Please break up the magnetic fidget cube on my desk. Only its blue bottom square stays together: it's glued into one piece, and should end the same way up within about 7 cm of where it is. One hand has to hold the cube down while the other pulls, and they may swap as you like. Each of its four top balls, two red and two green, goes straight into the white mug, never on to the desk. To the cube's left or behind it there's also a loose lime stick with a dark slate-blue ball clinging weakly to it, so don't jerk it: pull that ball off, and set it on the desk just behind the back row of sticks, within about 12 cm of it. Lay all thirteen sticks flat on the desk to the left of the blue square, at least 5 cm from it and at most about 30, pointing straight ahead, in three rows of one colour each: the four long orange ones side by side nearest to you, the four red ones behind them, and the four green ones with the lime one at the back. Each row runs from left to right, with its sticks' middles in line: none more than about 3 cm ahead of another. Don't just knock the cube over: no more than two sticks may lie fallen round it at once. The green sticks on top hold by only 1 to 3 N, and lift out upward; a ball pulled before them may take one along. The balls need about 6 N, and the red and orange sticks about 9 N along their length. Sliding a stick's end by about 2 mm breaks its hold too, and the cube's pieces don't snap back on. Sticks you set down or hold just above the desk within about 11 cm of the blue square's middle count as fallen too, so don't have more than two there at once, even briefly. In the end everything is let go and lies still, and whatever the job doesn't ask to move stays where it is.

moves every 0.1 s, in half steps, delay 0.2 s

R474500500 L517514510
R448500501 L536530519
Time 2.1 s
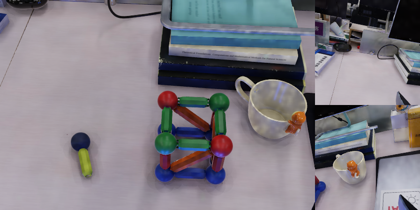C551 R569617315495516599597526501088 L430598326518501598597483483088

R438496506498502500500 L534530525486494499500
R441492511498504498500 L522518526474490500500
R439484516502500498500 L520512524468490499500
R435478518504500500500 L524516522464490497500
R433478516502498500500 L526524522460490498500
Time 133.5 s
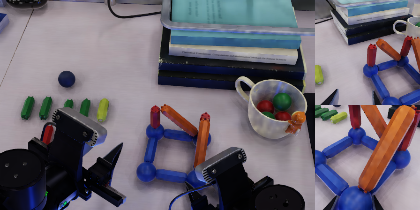C551 R518646331445537575581501558033 L487630338554526580583501444035

R514504495500480498490 L529506509
R514504497498482498490 L529508509
R514504497498484498490 L529506509
R512506497498488498490 L523506508
R508504497500490498490 L517504506
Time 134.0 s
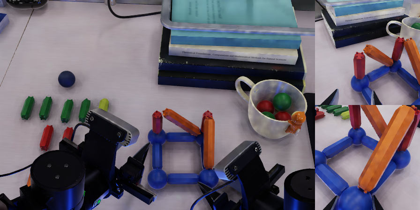C551 R522646331435537566571501570033 L495633341554525581583501444035

R510504499500490498490 L513504507
R512504499498490498490 L511502511
R512504499498490498490 L511502511
R510506499498490498490 L511502511
R508504497498492498490 L509502509
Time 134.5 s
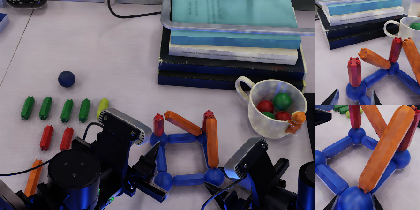C551 R525646331430537560565501576033 L499634342554524581583501444035

R506504497 L505500506
R504504498 L502500504
R502504496
R502504496
R502504498
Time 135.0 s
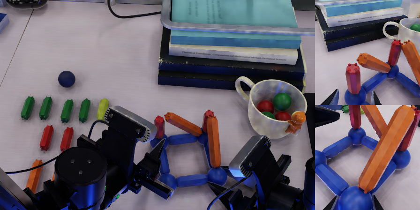C551 R525646331428538558563500578033 L500634343554524581583501444035

R502504498
R502504498
R502504498
R502504498
R502504498
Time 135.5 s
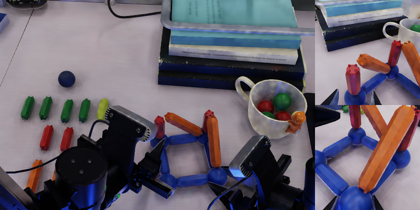C551 R526646331428538558563500578033 L500634343554524581583500445035

R502504498
R500504498
R500504498
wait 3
L506504518
L513510535
L515512533
L516508521
L509504509500502500465
L504502502500502500465
L502500500500500500479
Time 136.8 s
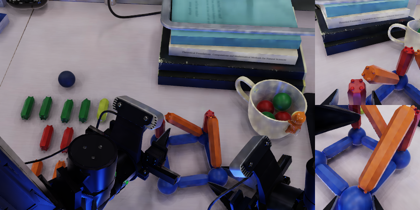C551 R526646331428538558563500578033 L503636350553524581584499445021

L500500500500500500485
L500500500500500500485
L500500500500500500485
L489500507
L477500516
L468500521
L454500528
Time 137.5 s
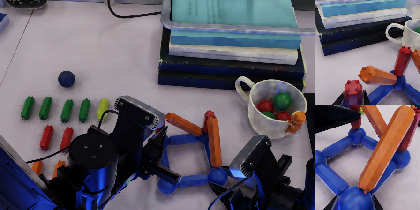C551 R526646331428538558563500578033 L503636350556524579582498442016

L445500533489486509490
L437498536477476514490
L440504528465474517490
L472510499459488516490
L475514492457490514490
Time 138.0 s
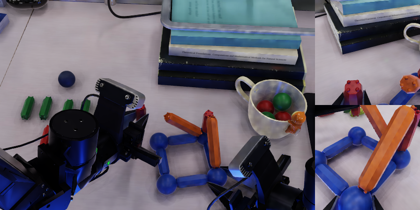C551 R525646331427538558562500578034 L494635355550534580585497448016

L471516491457490514490
L471514491459490514490
L473512488459490514490
L473510486459490514490
L471510487457490512490
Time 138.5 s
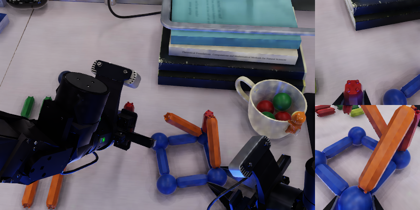C551 R525646331427537558562500578034 L488636355537565567590491458016

L470510485457490512490
L472510484459490514490
L470514483457490514490
L470512483457490514490
L470512483457490514490
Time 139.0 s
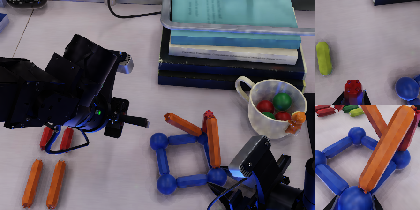C551 R525646331427537558562500578033 L482637353525585546594489469016

L470512481457490514490
L470510479457490514490
L470510479457490514490
L470510479457490514490
L470510477457490514490
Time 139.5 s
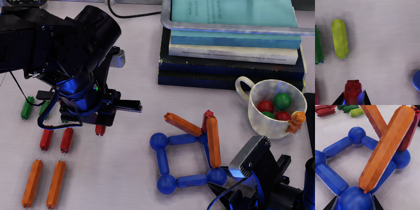C551 R525646331427537558562500578033 L476638352512598518598492480016

L470510477457490514490
L472510476457490514490
L474512476455488514490
L476514476455488514490
L482524478471492509490
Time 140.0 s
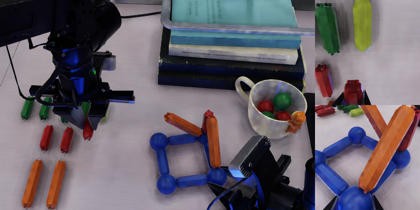C551 R525646331427537558562500578033 L471641351501599488599498490016

L486534479484498503490
L495528486
L499522492
L501512494
L499508492
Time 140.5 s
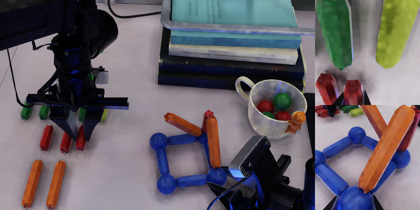C551 R525646331427537558562500578033 L468648350498597477600500495016

L499504490496500500514
L499502490496500500513
L499500490496500500510
L499500490
L499500490
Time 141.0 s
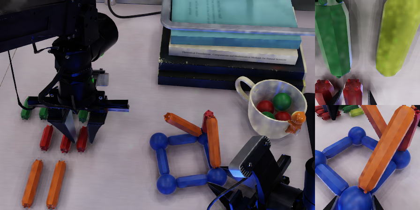C551 R525646331427537558562500578033 L468649350498597477600500495027

L499500490
L499500492
L503470494498502500500
L505440493500504500500
L506444497
L514454499506520497500
L524462500507534493500
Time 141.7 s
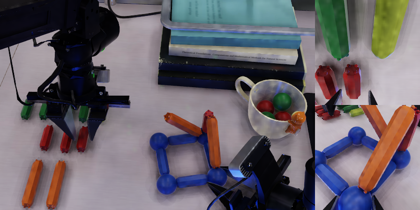C551 R525646331427537558562500578033 L469643349498597476600500494028

L536462501511542491500
L538462502513544491500
L539466504513544493508
L541470504513544493508
L541474504513544493500
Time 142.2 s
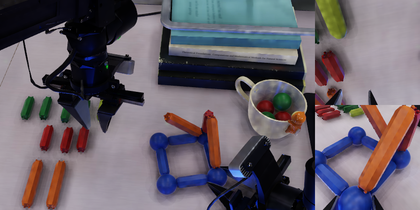C551 R525646331427537558562500578033 L477636349499598483593495464031

L543476504511544493500
L545478506511544491500
L543480504511544493500
L543480504513544493500
L545480506513544491500
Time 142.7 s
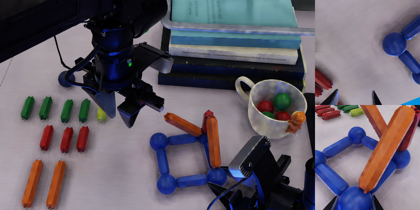C551 R525646331427537558562500578033 L488631349502600490575492434035

L547480508513544491500
L547480508513544491500
L547480504513544491500
L545482504511540491500
L531488505507528493500
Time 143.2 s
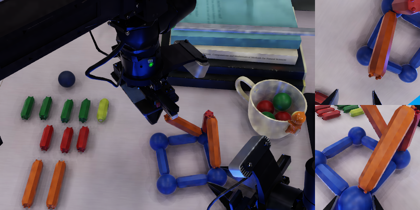C551 R525646331427537558562500578033 L498628349507600497551494414035

L524490504506524495500
L524490502506522495500
L526488502508522495500
L522490500506520495500
L514492501504512496500
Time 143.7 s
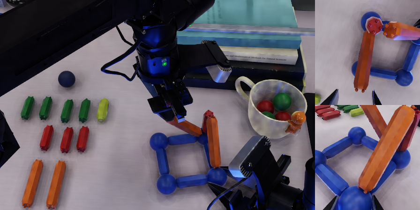C551 R525646331427537558562500578033 L505626350511599501529497404035

L512498503504510496500
L514502503504512496500
L518504502506514495500
L518504502506514495500
L513500505504508496500
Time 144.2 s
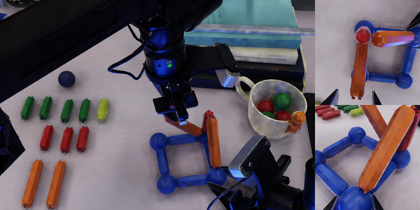C551 R525646331427537558562500578033 L508626350513599501520499402035

L509496505502504496500
L504496504
L504494504
L502494504
L502494504
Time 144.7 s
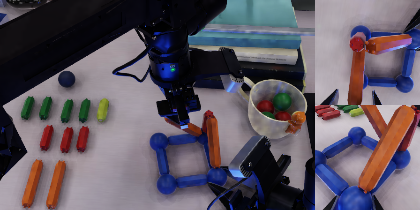C551 R525646331427537558562500578033 L509627350514599501516499401035

L502496504
L502496504
L502496502
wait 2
L500522500502502498500
L502546500
L506544501
L509530505
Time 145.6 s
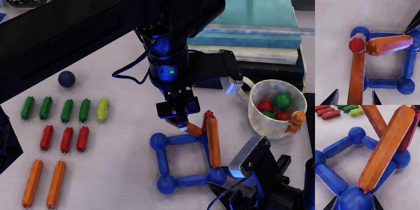C551 R525646331427537558562500578033 L509631349514599501515499401035

L506510503504502498464
L502500500502502498464
L500496498502500498479
L500496498502500500484
L500494500500500500484
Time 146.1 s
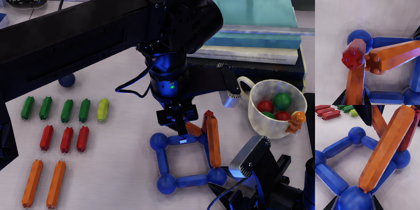C551 R525646331427537558562500578033 L510636350516599502515500401016

L500494500500500500484
L503496486
L506496473
L508498459
L511498447
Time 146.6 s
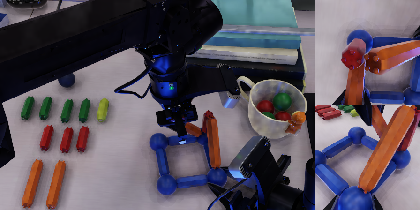C551 R525646331427537557562500579033 L509635349515599504515502401016

R504502504 L504494439499492492490
R505502506 L498492432501482484490
R507502511500506498490 L487492445504472480490
R507502511500506498490 L473496486516462480490
R507502509502506498490 L462500500518460482490
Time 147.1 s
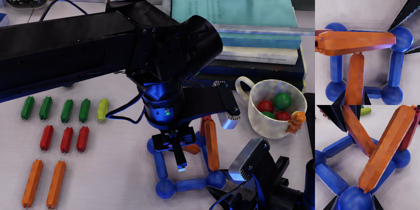C551 R525646330426537555560501580034 L508634338519598508522504402016

R507502509502506498490 L462498500520460482490
R507502509502506498490 L462498500520460482490
R507502509502506498490 L462498500520458482490
R507502509500506498490 L462500498518460482490
R507502509500506498490 L462502498518460482490
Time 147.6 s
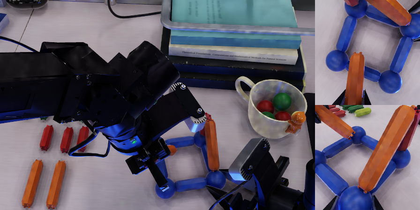C551 R525646330425537555560501580033 L497634333527592530553512416016

R507502509500506498490 L460502498518460482490
R507502509502506498490 L459502496520458482490
R507502509502506498490 L460502498520458482490
R507502509502506498490 L458504498520458482490
R507502509500506498490 L456506498520458482490
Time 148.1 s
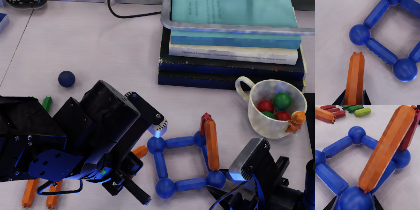C551 R525646330425537555560501580033 L487635330527584547574513434016

R507502509500506498490 L455506496521460484490
R507502509500506498490 L455506496518460482490
R507502509500506498490 L455506496518458482490
R507502509500506498490 L455510496520458482490
R507502509502506496490 L453512496520458482490
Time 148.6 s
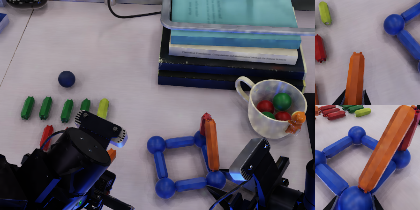C551 R525646330425537556560501580033 L476638327519572567592509463016

R507502509502506496490 L456516498520458482490
R507502509502506498490 L460520498520456482490
R507502509500506498490 L470532501515470489490
R507502509502506498490 L480540504509482493490
R507502509502506498490 L490530505508492497490
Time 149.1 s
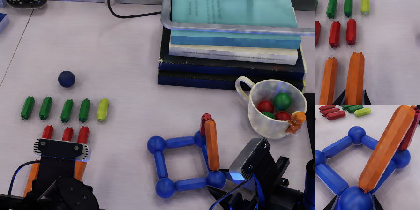C551 R525646330425537556560502580033 L468643325507562579600501490016

R507502509502506498490 L494520505506494497490
R507502509500506498490 L494510505506496499490
R507502509502506496490 L494508505
R507502509500506496490 L494504505504496502514
R507502509500506498490 L492502503502496502513
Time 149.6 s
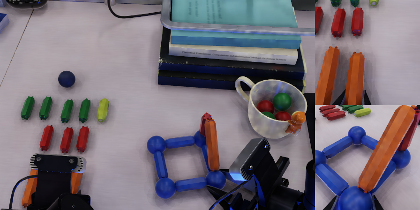C551 R525646330425537556560501580033 L468649325507560580600499492016

R507502509502506498490 L490502503502496504510
R507502509502506498490 L490502503
R507502509502506498490 L490502503
R507502509502506498490 L490502503
R507502509502506498490 L494472503
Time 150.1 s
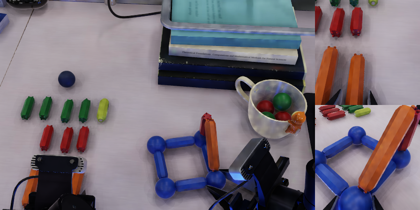C551 R525646330426537556560502580033 L468649325507560580600499493028

R507502509502506498490 L500440502
R507502509502506496490 L500454502
R507502509500506496490 L514472503494506497500
R507502509500506498490 L533472505487512491500
R507502509500506498490 L559466513486518483500
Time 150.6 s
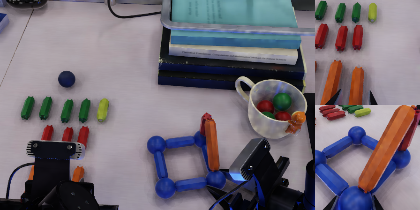C551 R525646330426537556560501580033 L468641326506559581600499493028

R507502509502506498490 L563478512485520485500
R507502509502506498490 L565486512485520485508
R507502509502506498490 L568488514485520485508
R507502509502506498490 L570488514485520485505
R507502509502506498490 L572488513485520485500
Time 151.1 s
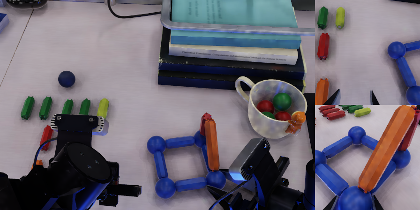C551 R525646330426537556560501580033 L483634330525565571597484481035

R507502509502506498490 L572486513484522483500
R507502509500506498490 L570486514486522483500
R507502509500506496490 L569486512486520483500
R507502509500506496490 L571486511486520483500
R507502509502506498490 L571484511486520483500
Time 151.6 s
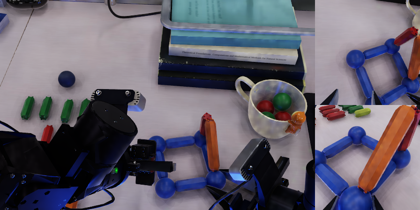C551 R525646330426537556560502580033 L498631334542569559591469471036

R507502509502506498490 L563486512487520485500
R507502509502506498490 L545490506491514489500
R507502509502506498490 L537494505491512491500
R507502509502506498490 L537494505491512491500
R507502509500506498490 L536492503493512491500
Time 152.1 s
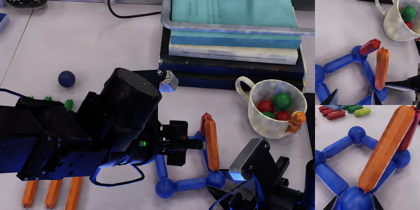C551 R525646330426537556560501580033 L510628337554569549584459466036

R507502509500506498490 L528494501495510492500
R507502509500506498490 L524494502495508494500
R507502509502506496490 L522496502495508494500
R507502509502506496490 L518500502497506494500
R507502509500506498490 L518502502497506494500
